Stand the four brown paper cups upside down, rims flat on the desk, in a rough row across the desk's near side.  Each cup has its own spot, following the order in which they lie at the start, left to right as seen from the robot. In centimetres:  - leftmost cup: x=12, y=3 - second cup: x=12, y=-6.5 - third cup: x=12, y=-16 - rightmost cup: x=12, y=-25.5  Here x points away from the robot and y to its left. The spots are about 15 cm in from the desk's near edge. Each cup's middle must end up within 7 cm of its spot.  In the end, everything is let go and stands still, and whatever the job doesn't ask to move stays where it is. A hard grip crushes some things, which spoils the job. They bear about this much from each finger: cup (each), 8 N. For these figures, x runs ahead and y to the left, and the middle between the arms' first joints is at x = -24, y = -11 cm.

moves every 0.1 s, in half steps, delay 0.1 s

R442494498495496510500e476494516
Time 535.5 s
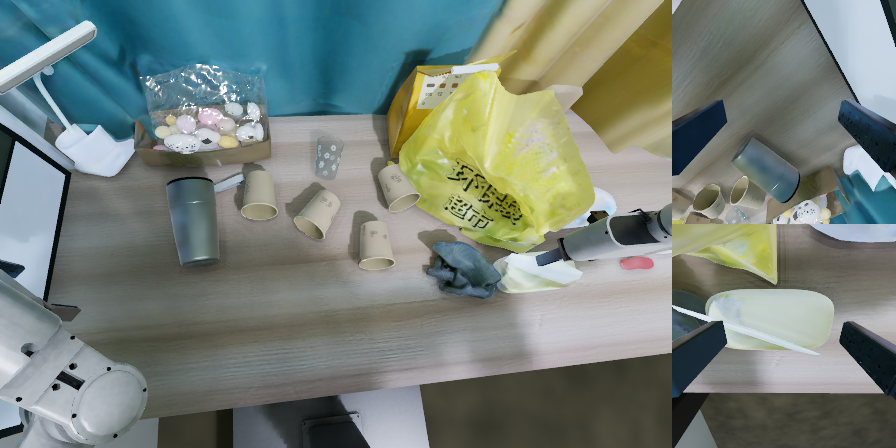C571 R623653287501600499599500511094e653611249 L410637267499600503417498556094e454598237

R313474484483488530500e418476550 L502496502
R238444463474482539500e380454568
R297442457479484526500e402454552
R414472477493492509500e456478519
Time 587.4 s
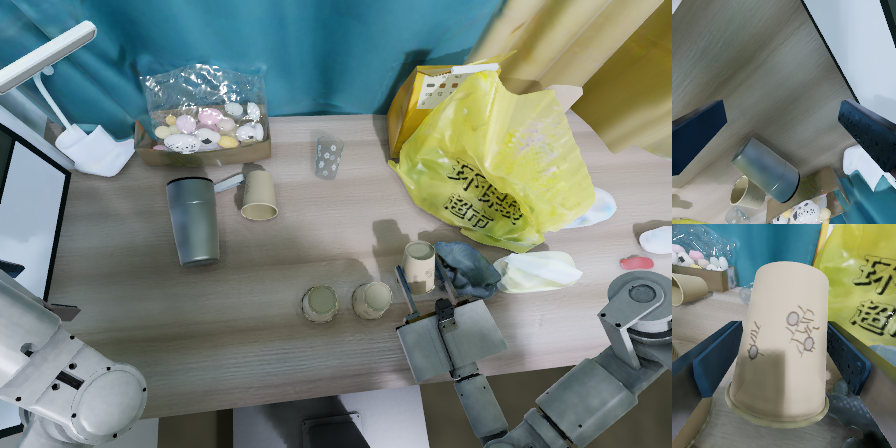C571 R553661285470515594594490532064e617614252 L410637267499600503417498556094e454598237

R503522486
R503520490
R503516486
R506516481
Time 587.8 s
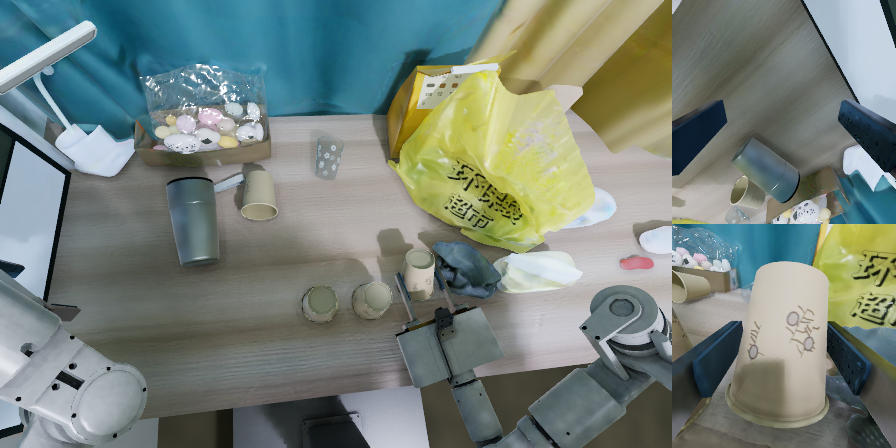C571 R554665282469512594594491532064e617619248 L410637267499600503417498556094e454598237

R506516477
R506512483e512520483
R506512483e514520483
R508514479
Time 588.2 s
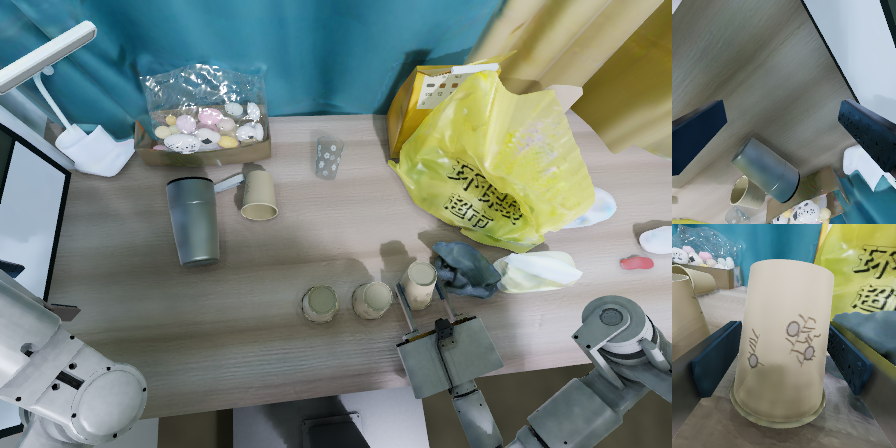C571 R555667278468511594594491533065e618622245 L410637267499600503417498556094e454598237

R505508486
R503506492
R503508492
R501504494500500500514
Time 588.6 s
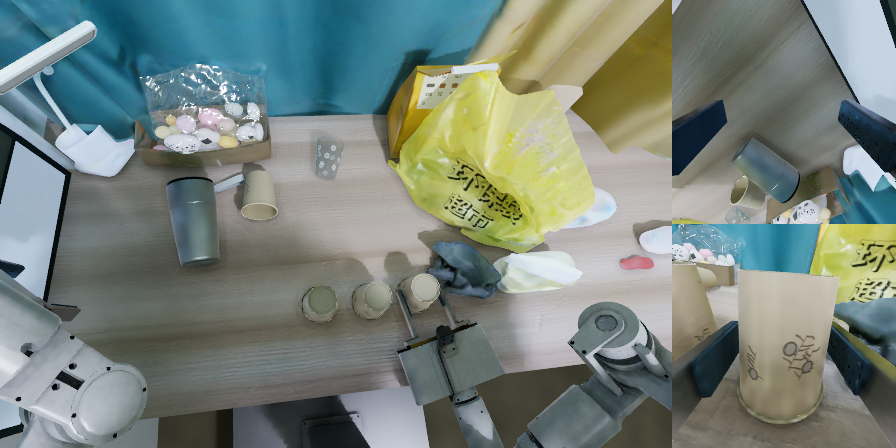C571 R556669276469511594594492532064e618624243 L410637267499600503417498556094e454598237

R500502498500500498514
R500500500500500500506
hold
hold
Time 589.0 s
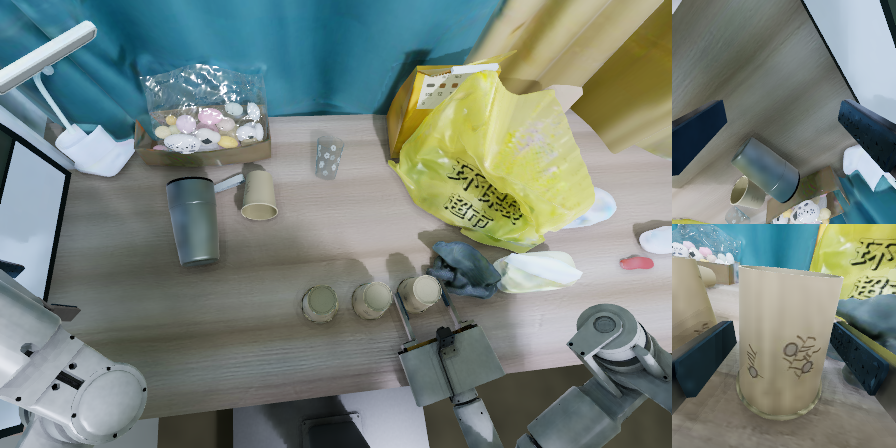C571 R556669275469511594594491532078e618624243 L410637267499600503417498556094e454598237

hold
R500490502
R497478506498500502500
R497474508
R499472508500502504500e509490509
R499472508e509492509
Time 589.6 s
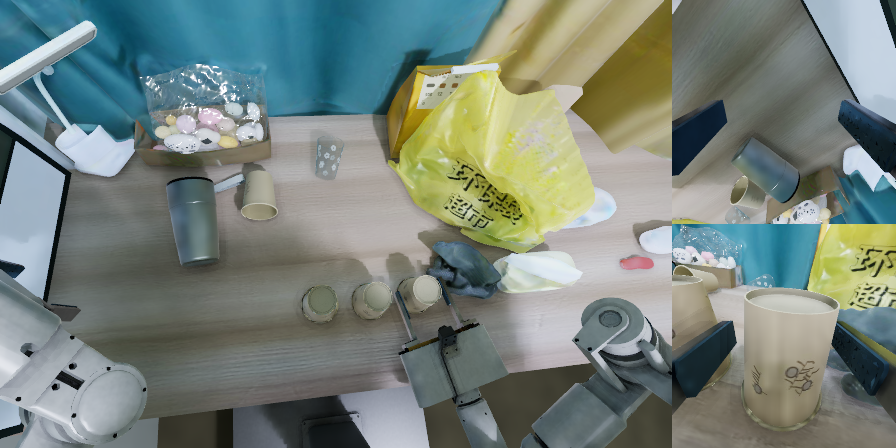C571 R555665276469512594594492533078e618622245 L410637267499600503417498556094e454598237

R499486506
R497486506500500502500
R497476506
R499472508498500504500
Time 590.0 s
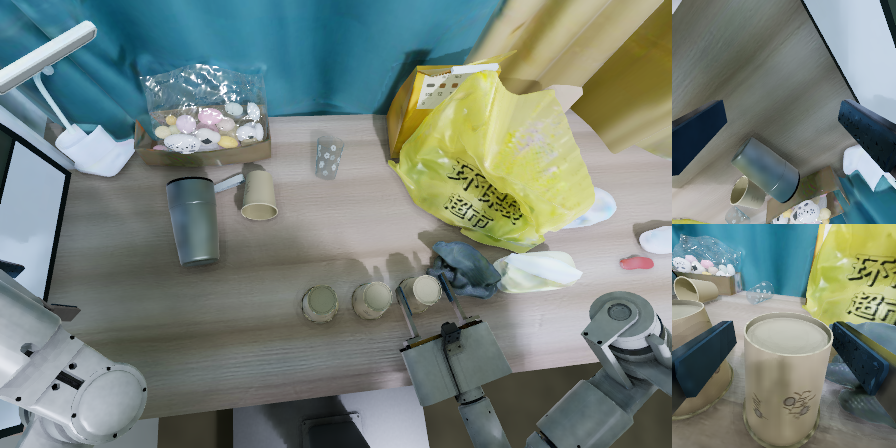C571 R555661277469512594595494532078e619620246 L410637267499600503417498556094e454598237

R499474508
R499474508500500502500
R497484506
R497484506500500502516
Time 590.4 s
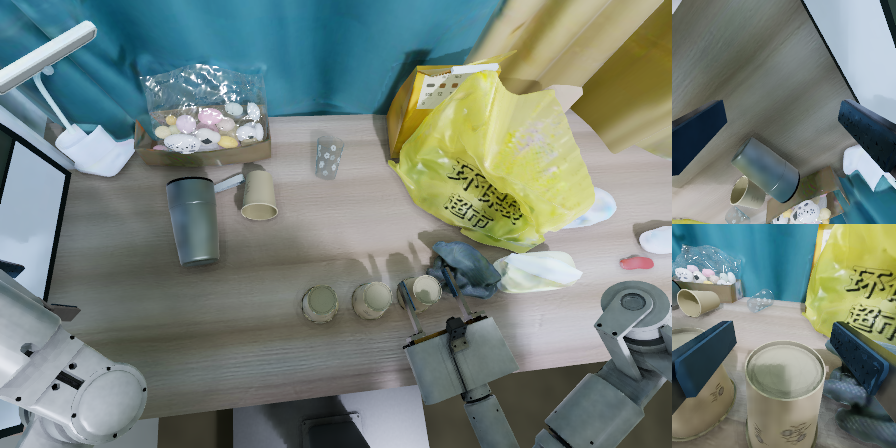C571 R555655279468512594595496532078e620617249 L410637267499600503417498556094e454598237

R497478506500500504516
R499474508500502504506
R499472508e488478517
R497472508500500502500e488474517
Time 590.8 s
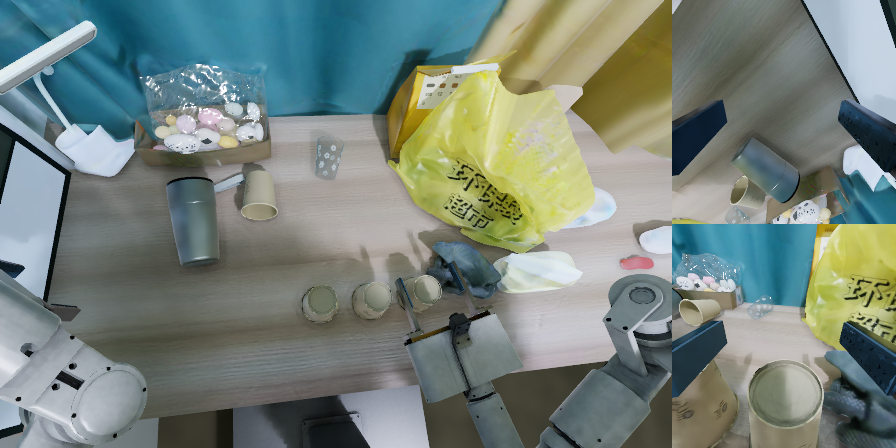C571 R555651280469512594595498531094e619615251 L410637267499600503417498556094e454598237

R498484504
hold
hold
hold
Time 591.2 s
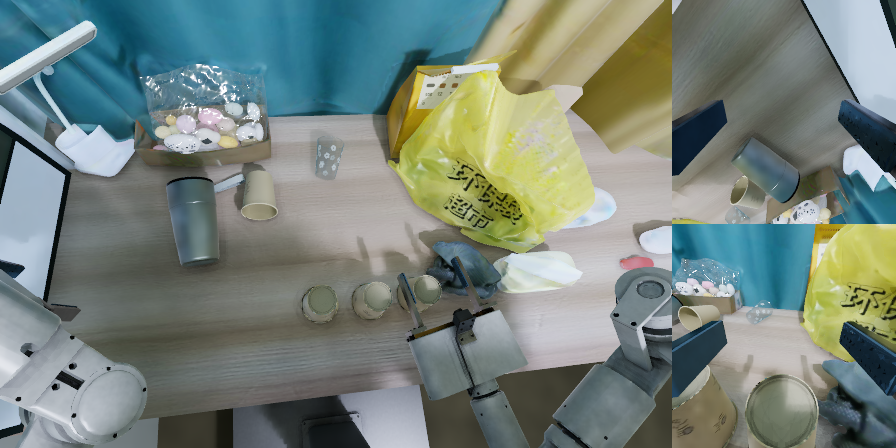C571 R555648281469512594595499531094e618612253 L410637267499600503417498556094e454598237

hold
L500502500e500500500
L500506498496504500500e500498500
L502510498490506499500e500492502
L502514498486510501500e502488504
L502516496482514500500e501486506
L504518496478518500500e499482506
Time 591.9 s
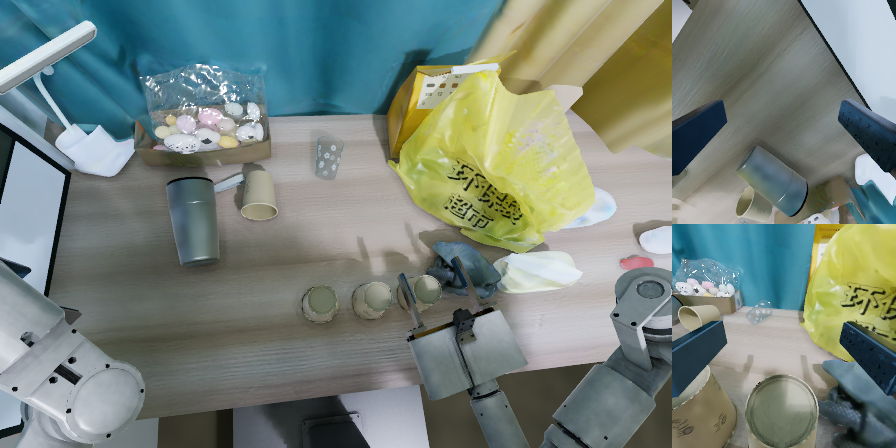C571 R555648281469512594595499531094e618612253 L410640266500600492421505561094e454596238

L504518498478522500500e501480508
L506520501476528499500e501478508
L508520505476532499500e501476508
L511518509476536499500e501474508
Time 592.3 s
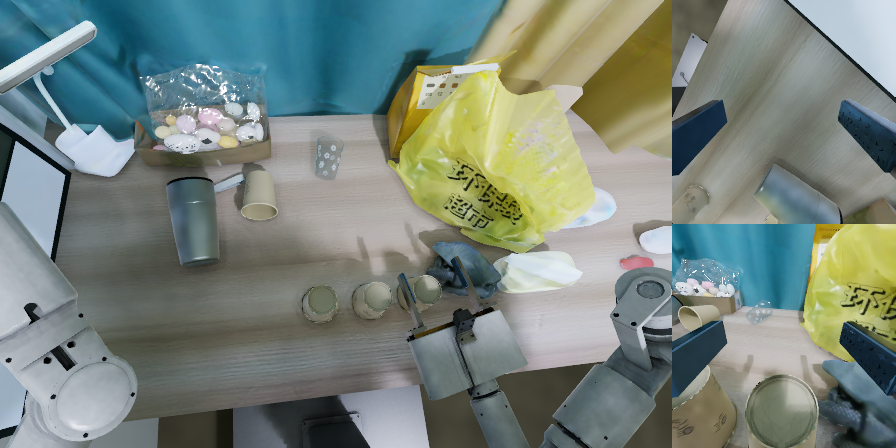C571 R555648281469512594595499531094e618612253 L411645266497596474436518574094e454591240

L514516516478542500500e501474508
L518514522480546500500e501474506
L523514531482550500500e501472506
L528512539486554501500e501472506
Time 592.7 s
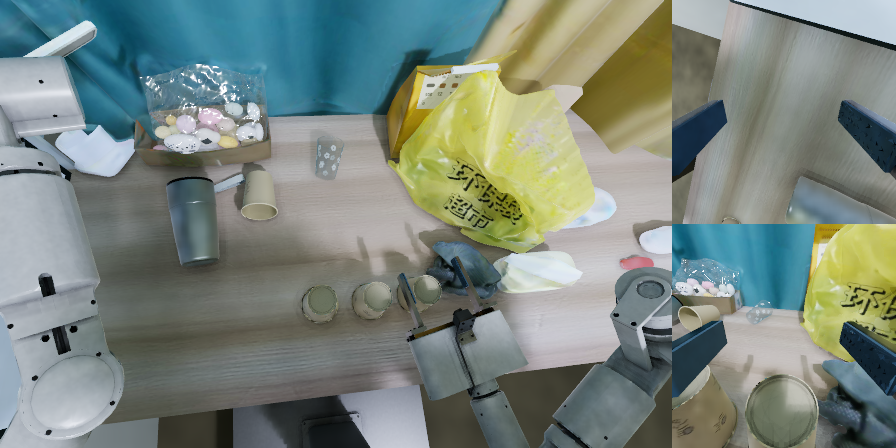C571 R555648281469512594595499531094e618612253 L415648270487592462461530587094e454586241

L535508546490558499500e501474506
L543506555492558499500e499472506
L550502560496558500500e497470506
L560498563500560496500e502474504
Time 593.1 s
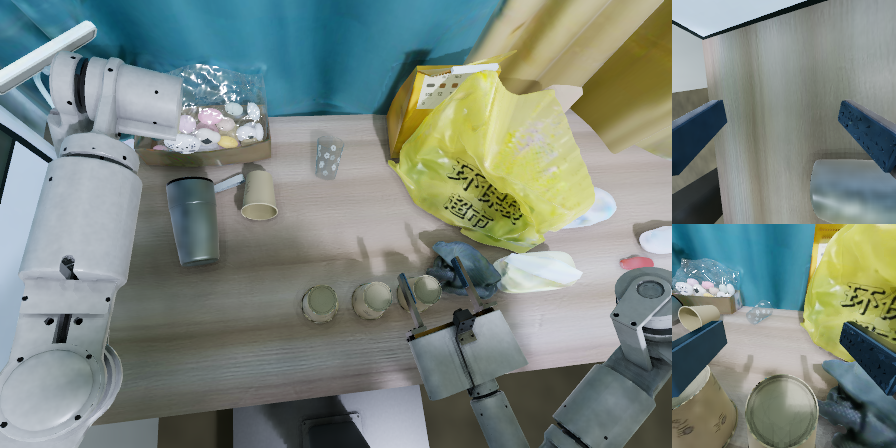C571 R555648281469512594595499531094e618612253 L423650280471589465502537593094e454580242

L568496563502556496500e500476504
L572490564506554497500e495476506
L574486560509552495500e504480500
L575484552509546495500e493480505
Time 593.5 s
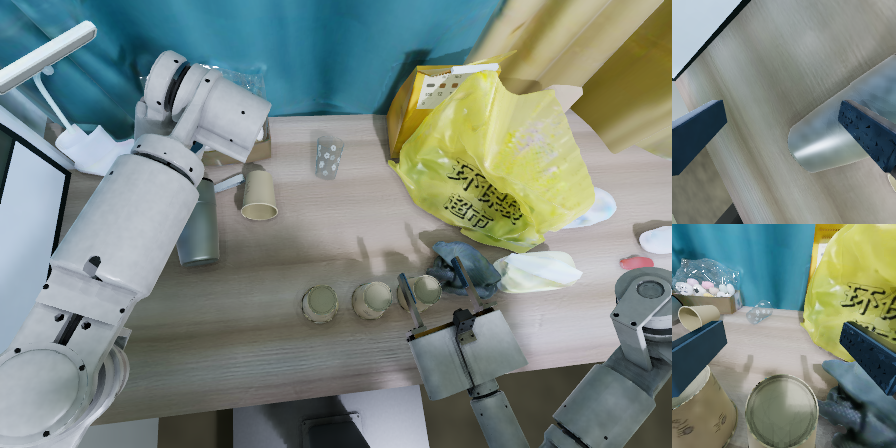C571 R555648281469512594595499531094e618612253 L438648294462591482542534584094e456575243

L572482546508540497500e479482508
L566482539508534497500e468484513
L551482531508528497500e487488505
L540486520506520497500e494496503
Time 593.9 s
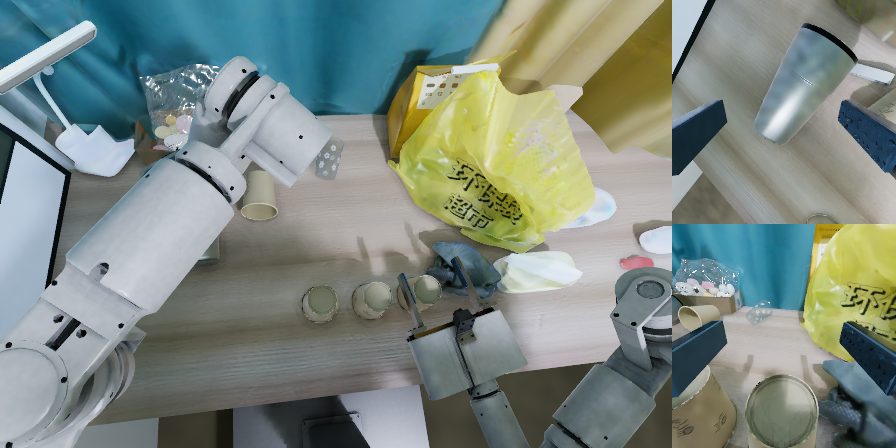C571 R555648281469512594595499531094e618612253 L455644304462593501568527569094e456571243

L521492512502510498500e500502500
L508498505e506498499
Le490506503
Le485510505
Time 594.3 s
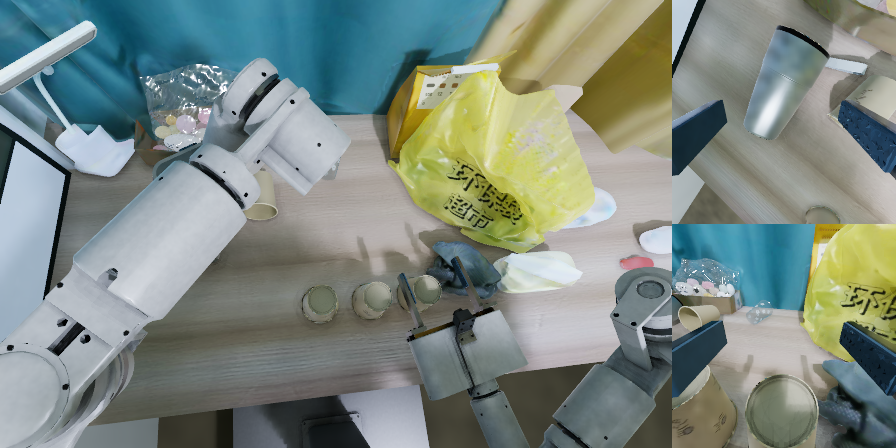C571 R555648281469512594595499531094e618612253 L458643306463593504571525566094e456570243

Le483510504
Le483510504
L504510502500506496500e471502509
L515536514499522490500e450516515
L527560527498538480500e447534510
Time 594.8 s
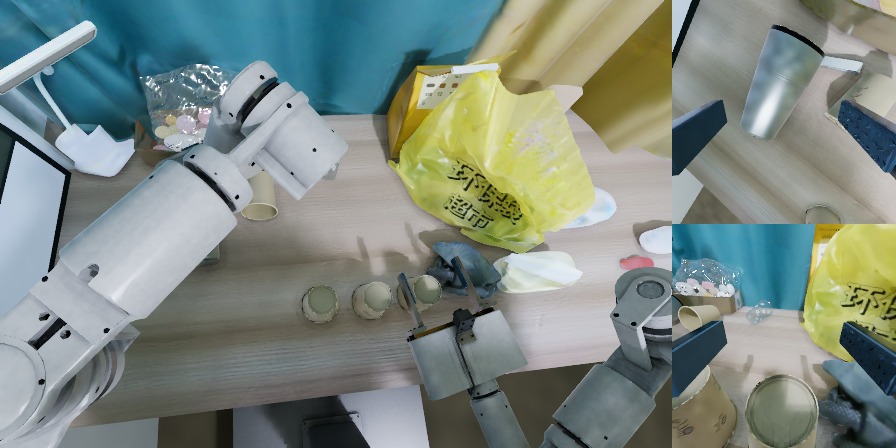C571 R555648281469512594595499531094e618612253 L459645307466594506575523562094e452571244

L546568537503548472500e431552509
L556556546512550467500e417562503
L557530552520548464500e412564497
L545502553526540466500e417562489
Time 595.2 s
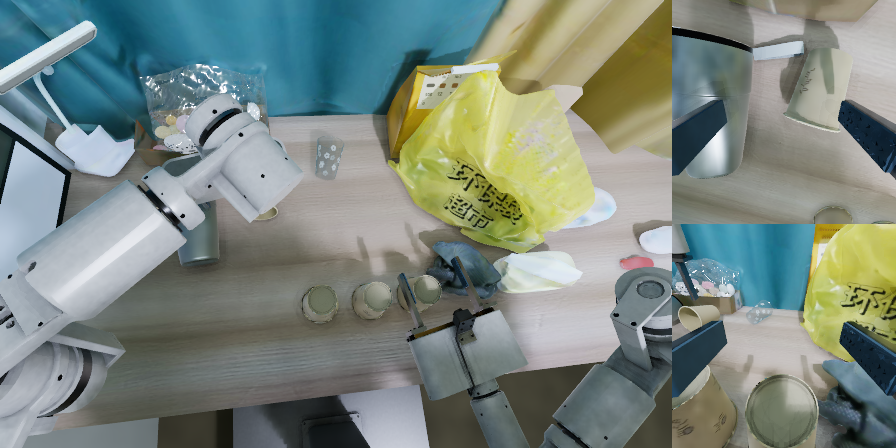C571 R555648281469512594595499531094e618612253 L470657316492598520595502531094e437581245

L527486545525528474500e435550487
L511486529518514486500e463530490
L503494510507504495500e486510497
hold
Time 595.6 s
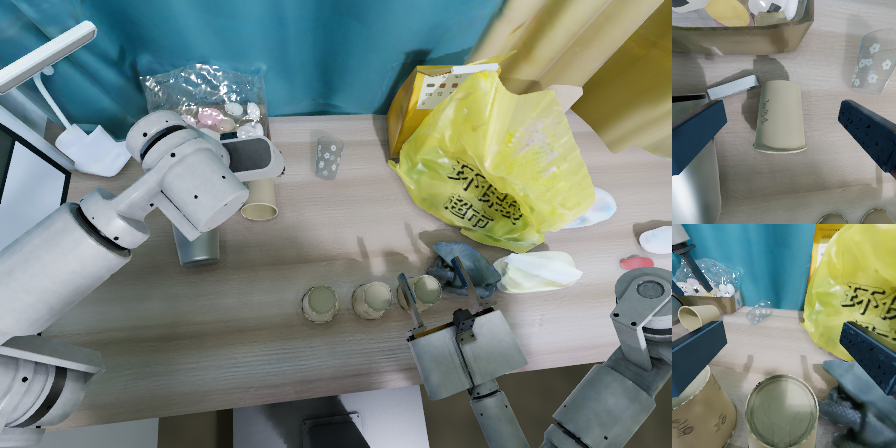C571 R555648281469512594595499531094e618612253 L475654324512593534598483512094e425590243

hold
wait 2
L500512502500502500495
L501524506502502500495
L501528506504500500495
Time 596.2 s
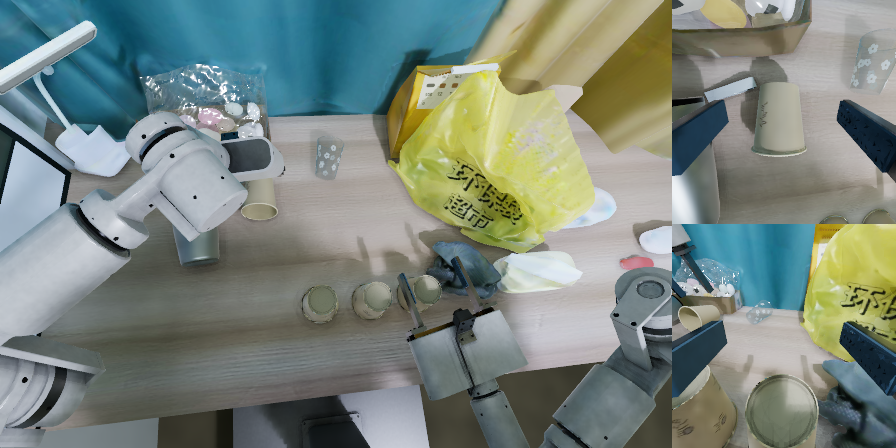C571 R555648281469512594595499531094e618612253 L475657325513593535598482511091e425592243

L502528504504500502495
L502524502502502502495
L502522500500500500495
L504526498500500500495
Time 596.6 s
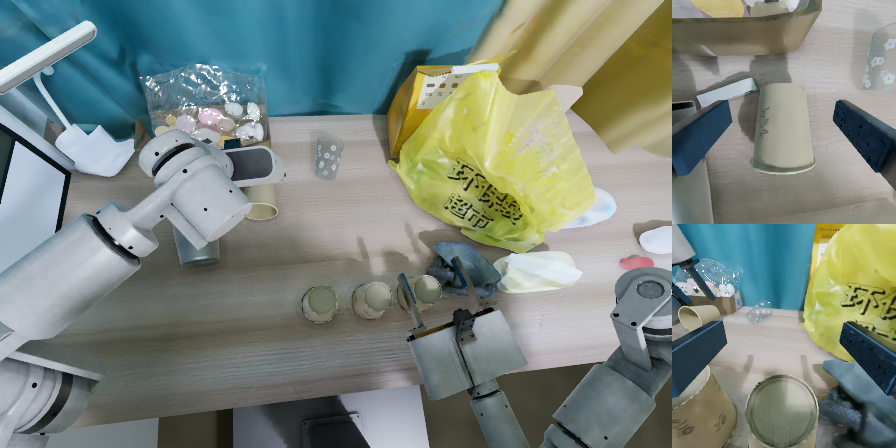C571 R555648281469512594595499531094e618612253 L475662326512592536598483510084e425595242

L506528497500500500495
L504528496500500500495
L504528496500500500495
L504520496500500500495
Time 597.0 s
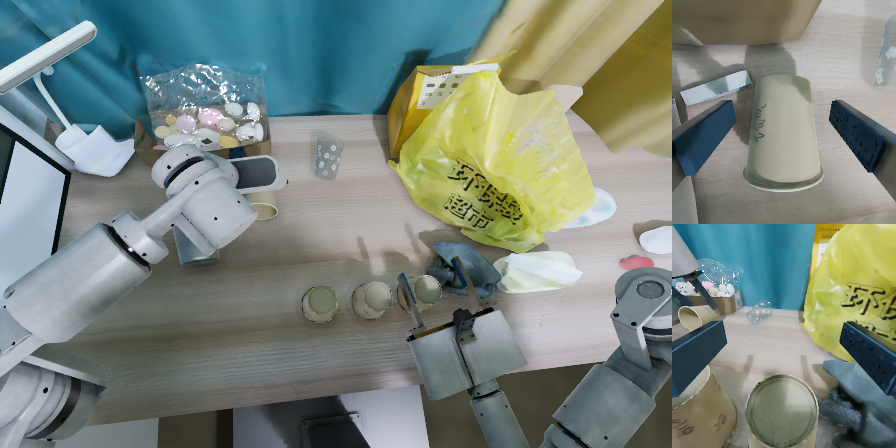C571 R555648281469512594595499531094e618612253 L476667325512592537598483510078e426597241

L504514498
L504516498
L502512498
L500506500
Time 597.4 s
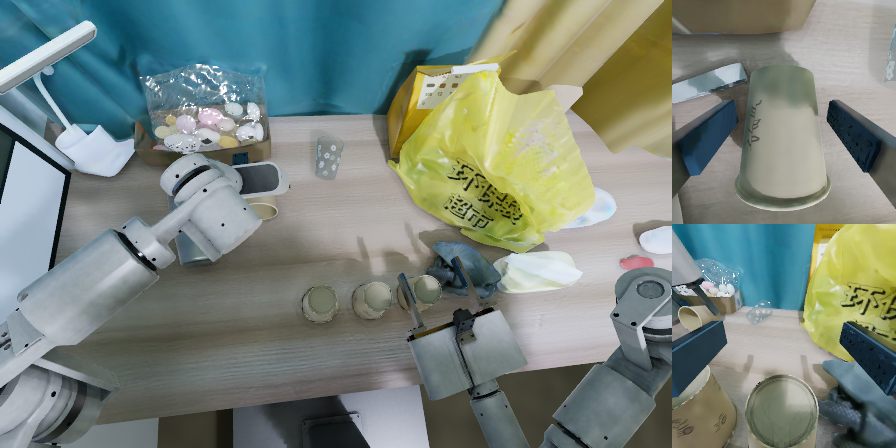C571 R555648281469512594595499531094e618612253 L477671325512592537598483510075e427599240

L502502500500500500495
L502502500500500500495
L500500500500500500495
L500500498500500500495
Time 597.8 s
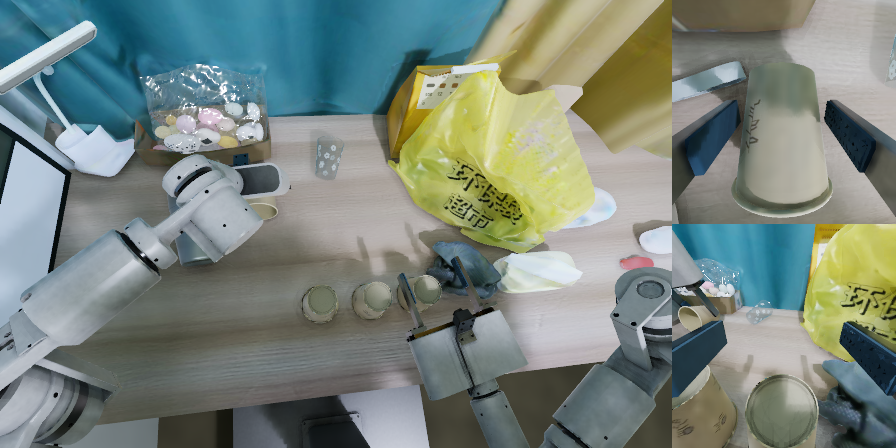C571 R555648281469512594595499531094e618612253 L477671325512592537598483510069e428599240

L500500500500500500495
L500500500500500500495
L500500500500500500495
L500500500500500500495
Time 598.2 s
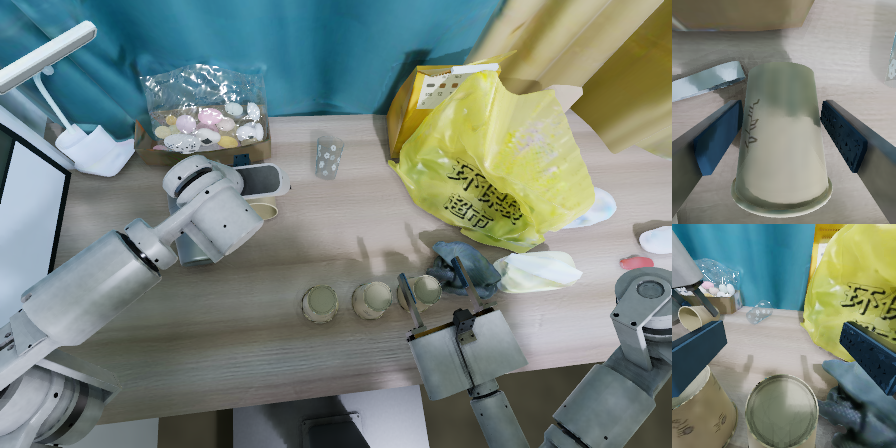C571 R555648281469512594595499531094e618612253 L477671325512592537598483510063e428599240

hold
hold
hold
L498496500
L498490502
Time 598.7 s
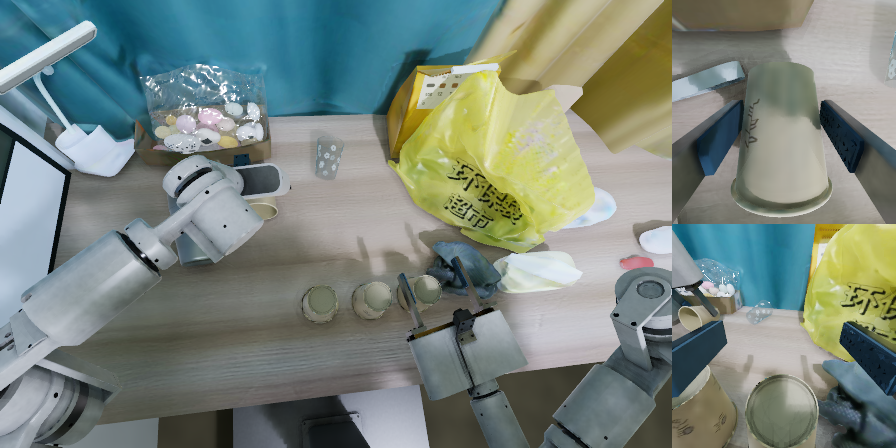C571 R555648281469512594595499531094e618612253 L477671325512592537598483510062e428599240

L498482502
L496476504e487480509
L496472504e489478509
L496478504
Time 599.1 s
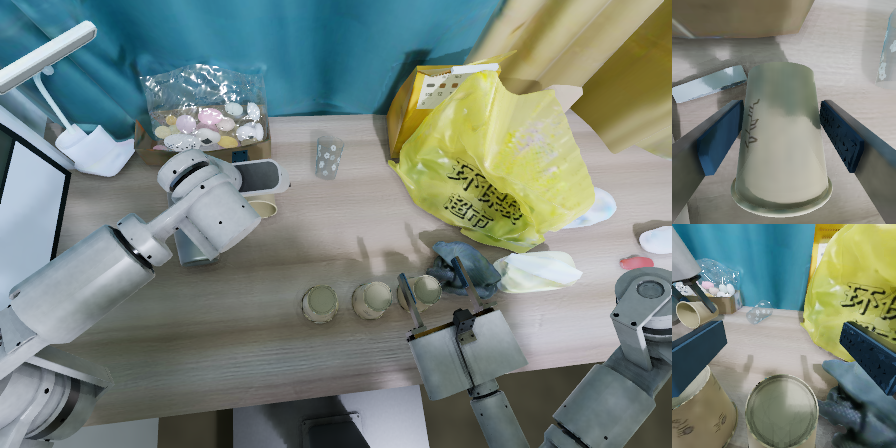C571 R555648281469512594595499531094e618612253 L477667325512592537598483510062e426596241

L498480502
L500476500
L500472500
L500472500
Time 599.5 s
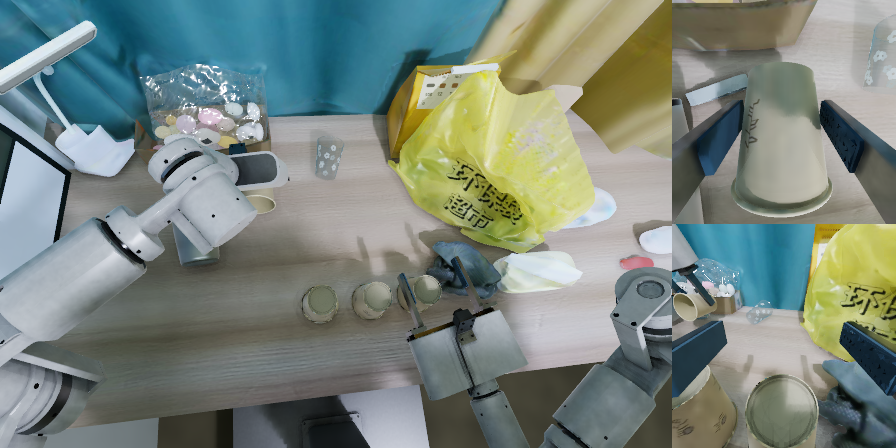C571 R555648281469512594595499531094e618612253 L477662325512592537598483510062e425594242

L500480500
L500480500
L500476500
L500472500
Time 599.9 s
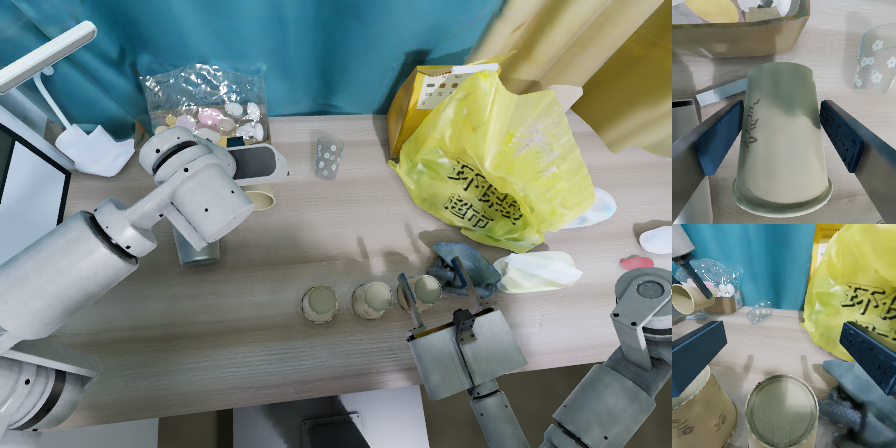C571 R555648281469512594595499531094e618612253 L477658325512592537598483510062e425591243

L500472500
L500480502
L500492500
hold
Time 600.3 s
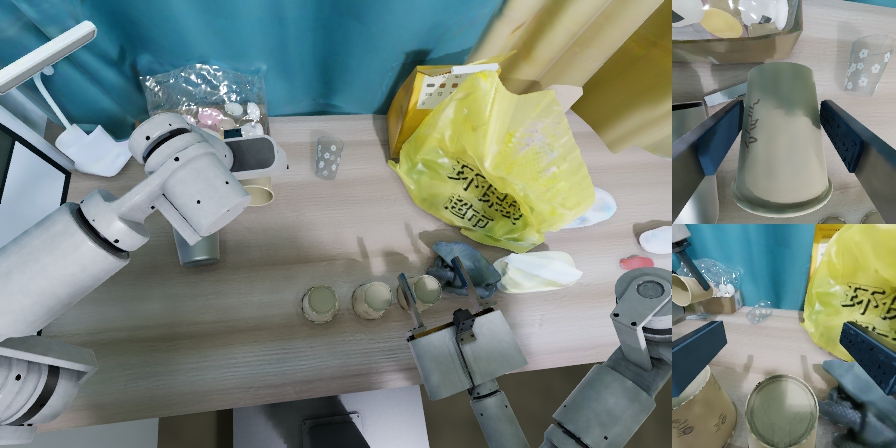C571 R555648281469512594595499531094e618612253 L477653326512592537598483510062e424589244

hold
hold
L504502502e500502500
L512506505502502496500e502510496
L521512508507504493500e499526492
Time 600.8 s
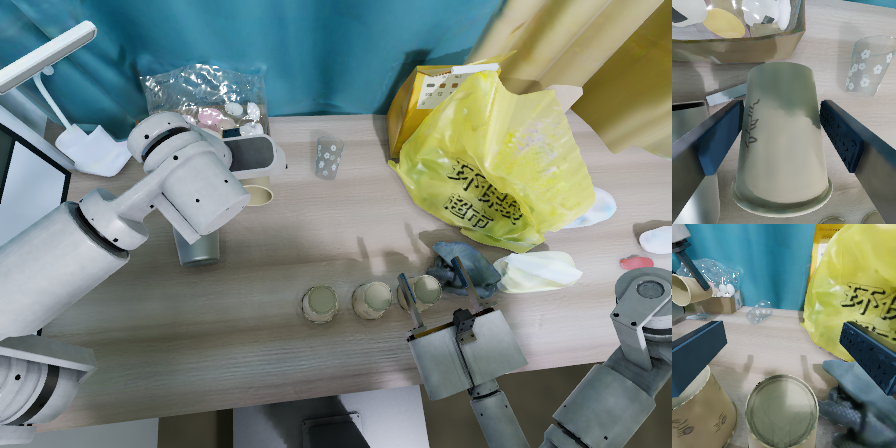C571 R555648281469512594595499531094e618612253 L477653326513592537598482510062e424591243

L535518510511506491500e503536488
L545522511513508489500e506544483
L553524514517510488500e508554479
L561524512520510484500e509562471
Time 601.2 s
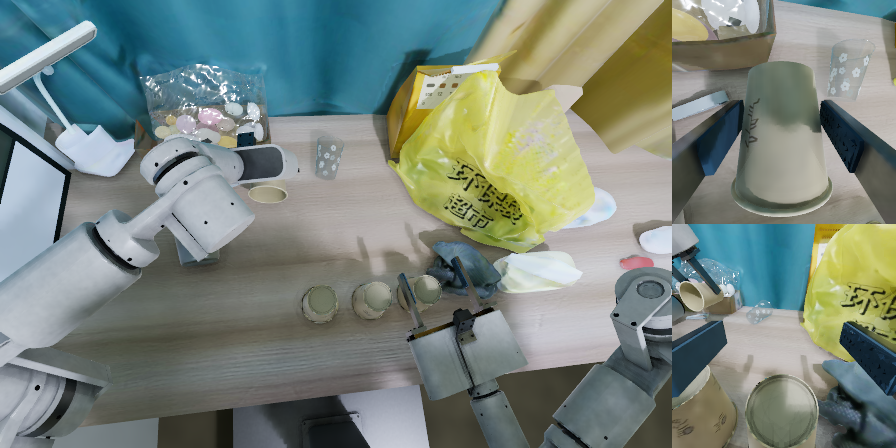C571 R555648281469512594595499531094e618612253 L484656329521587544597475503062e425598240

L563520511522510482500e510568465
L563514509524508480500e513572457
L562508506526508479500e514578447
L556502502530506479500e514580439
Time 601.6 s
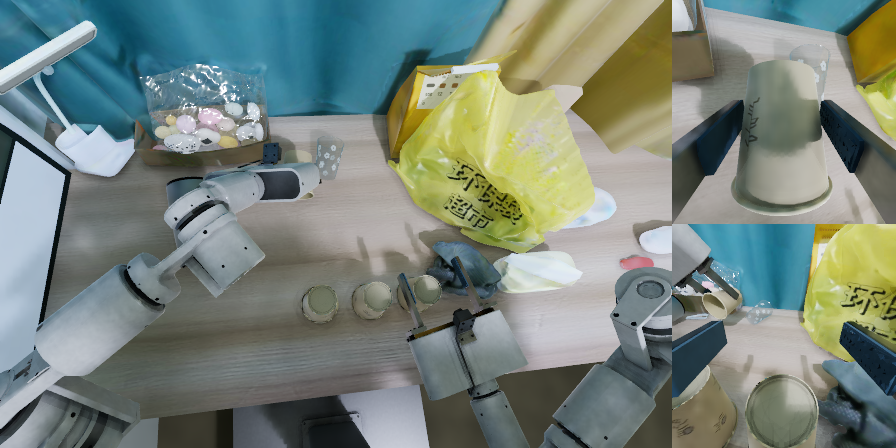C571 R555648281469512594595499531094e618612253 L498659332536574557592462490062e427613232

L545496495530504479500e515580429
L533490489532502479500e516578421
L520484486534498479500e517574413
L504482478534498483500e520568406
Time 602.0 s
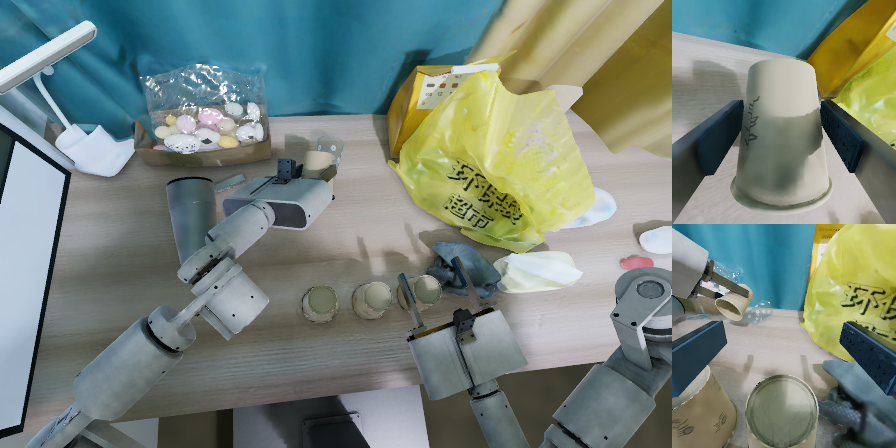C571 R555648281469512594595499531094e618612253 L507657331548550572585452477062e431629216

L489480469533496487500e523562398
L476482461535492490500e523554392
L465486452535492496500e524546388
L456490439532492501500e524536386
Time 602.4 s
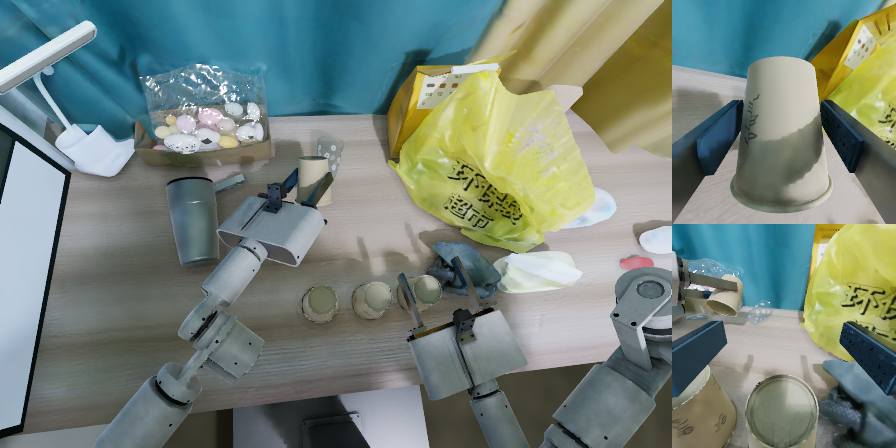C571 R555648281469512594595499531094e618612253 L504652324548524584582453467062e436642194

L453492431528490503500e524526384
L454498425527492507500e524516386
L456504417525494513500e524508388
L461510411521494514500e523498392
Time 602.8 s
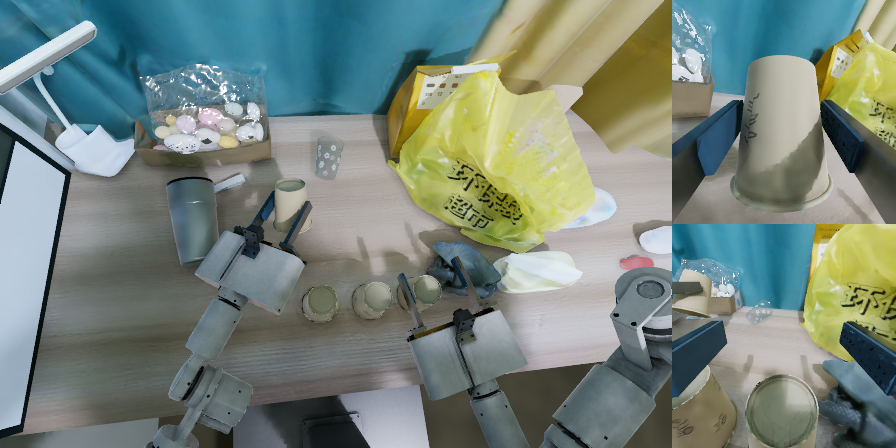C571 R555648281469512594595499531094e618612253 L493650307542505591587469462062e442646167

L467514410517496514500e525492396
L475518409516498520500e528484402
L486522402515502526500e526478404
L491524409508504521500e521476418
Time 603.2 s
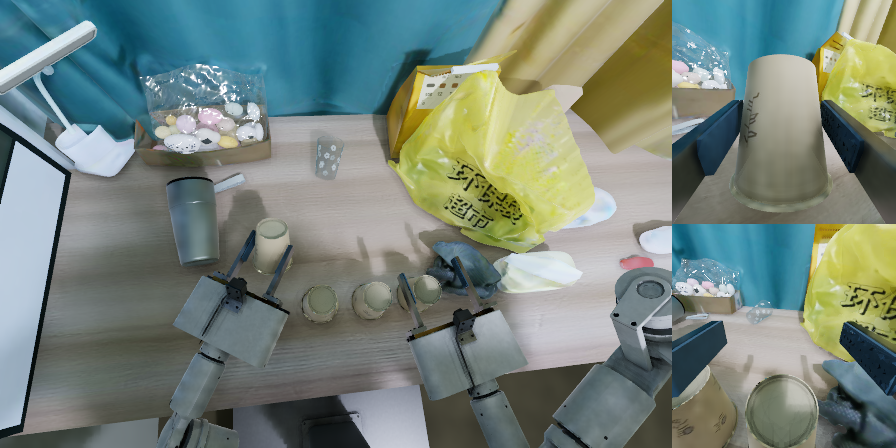C571 R555648281469512594595499531094e618612253 L487652289540499592590483460062e446645149

L496524419506504521500e517476429
L502524428504504519500e514476441
L503520436503506514500e511478451
L503516448503506512500e510482463
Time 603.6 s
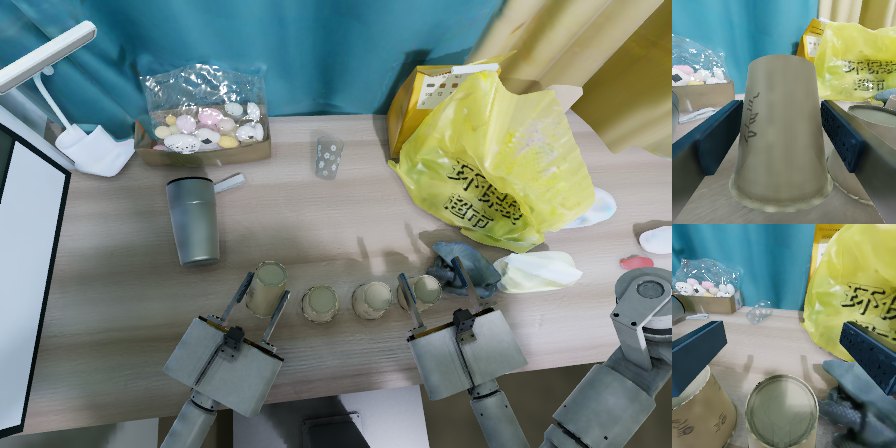C571 R555648281469512594595499531094e618612253 L487657273543501590590498457062e449640134

L504512464501504508500e507486475
L502508480e504492484
L501504492e503496494
hold
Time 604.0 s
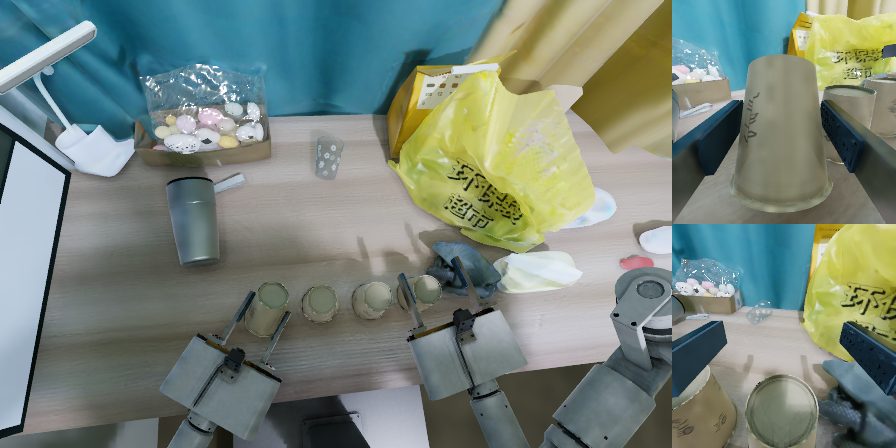C571 R555648281469512594595499531094e618612253 L487659266546502589589502454062e451637129

hold
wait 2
L498510496
L495520491
L495518491
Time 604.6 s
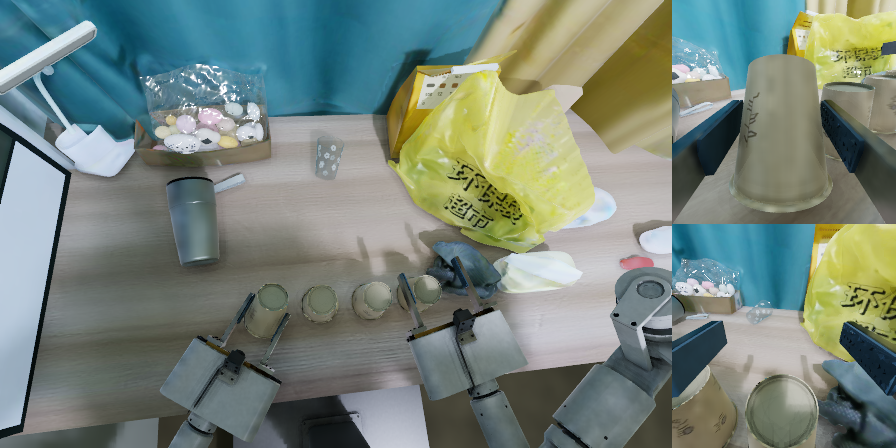C571 R555648281469512594595499531094e618612253 L487661265546502589589503454062e450637128

L493514487e481500492
L492514483e475500487
L490516479
L492512485
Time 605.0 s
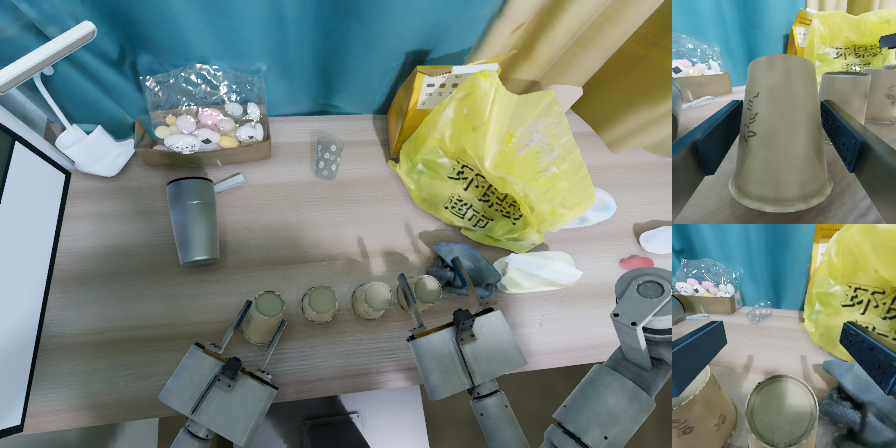C571 R555648281469512594595499531094e618612253 L486663262546502589589502454062e449637127

L492510485
L490512479
L492512483e477498488
L495510491e475502493
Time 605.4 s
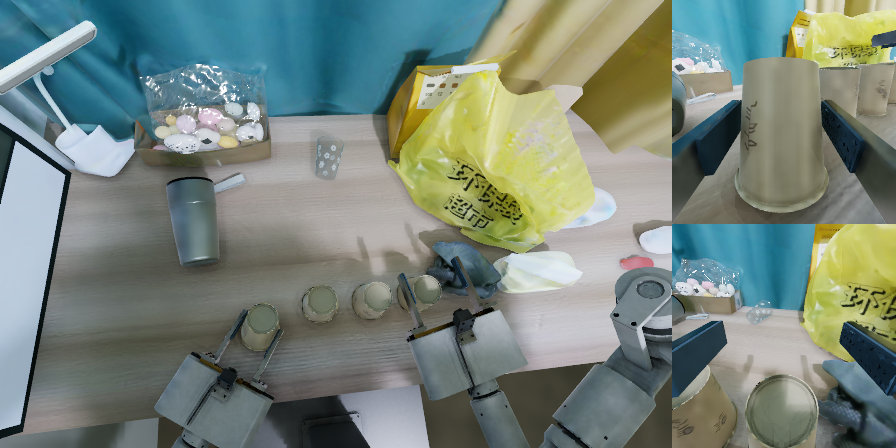C571 R555648281469512594595499531094e618612253 L484665259546501589589502454062e448636125

L496508496500500502516
L500502498500500502516
L500500500500500500508
hold
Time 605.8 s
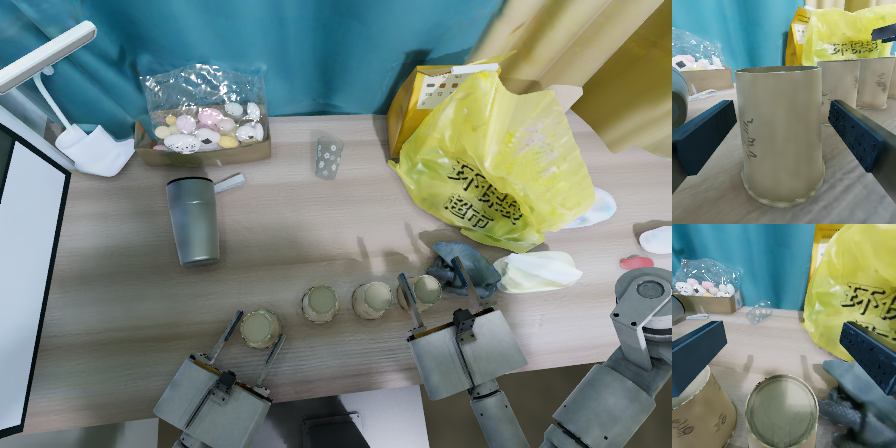C571 R555648281469512594595499531094e618612253 L483667258546502589589503454078e445636124

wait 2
L500488500
L500476500
L500474498
L500474498498500498500
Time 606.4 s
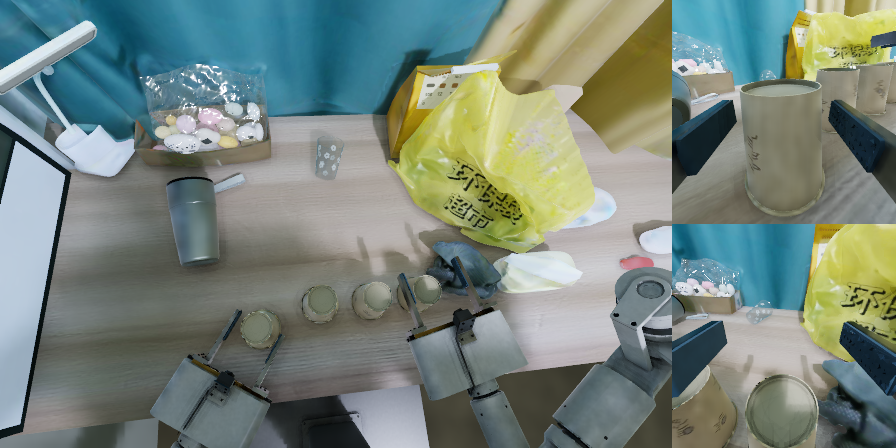C571 R555648281469512594595499531094e618612253 L483663258545501589589503455078e444635123

L500478500e477500494
L500478500e475500493
L500476500
L500474500
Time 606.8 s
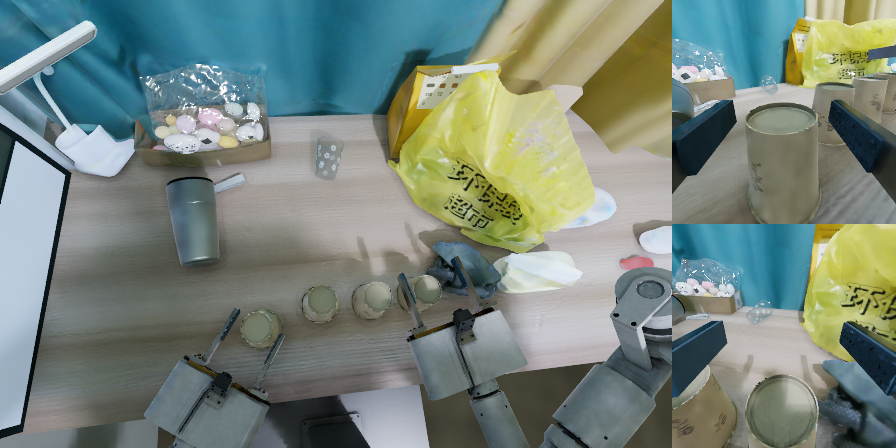C571 R555648281469512594595499531094e618612253 L483658258545502589589502455078e441635121

L500474500
L500480498
L500478498500500498516
L500474500498500498516
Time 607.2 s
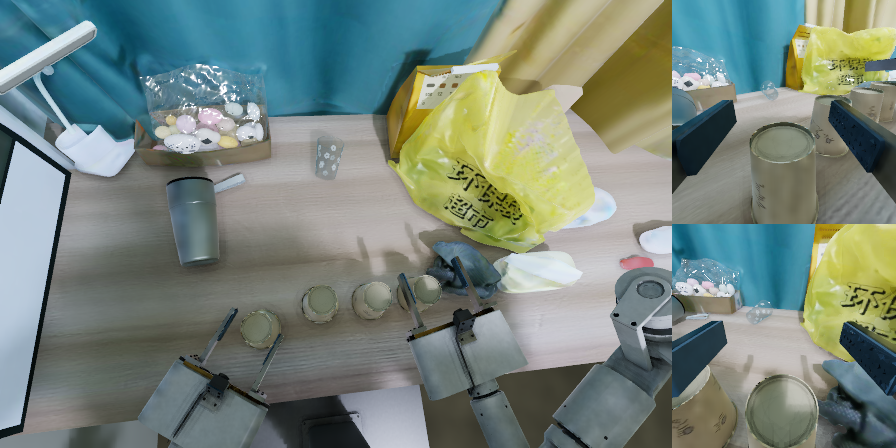C571 R555648281469512594595499531094e618612253 L483652258545501589589501455088e438634120

L500474500498500500506
L500474500
L500480500
L500490500
